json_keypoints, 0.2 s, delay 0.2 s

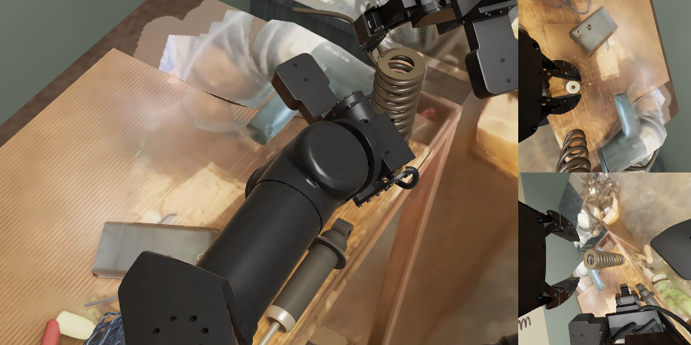R 346 -148 238, 40 -31 -86, 61 79 0, 87. L 389 -1 40, 41 -16 -90, -36 -93 0, 33. Camera 83 561 885, 35 -53 -78, -84 -55 0
{"right": {"points": [298.1, -110.7, 342.1, 313.7, -190.1, 238.6, 378.6, -105.0, 238.4]}, "left": {"points": [340.5, 17.9, 147.7, 379.9, -25.8, 39.9, 398.9, 23.4, 39.8]}}

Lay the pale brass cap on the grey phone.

{"right": {"points": [297.9, -110.7, 341.9, 313.1, -190.7, 238.5, 378.6, -104.8, 238.1]}, "left": {"points": [339.6, 17.9, 154.1, 381.1, -20.9, 46.3, 396.4, 18.6, 46.3]}}
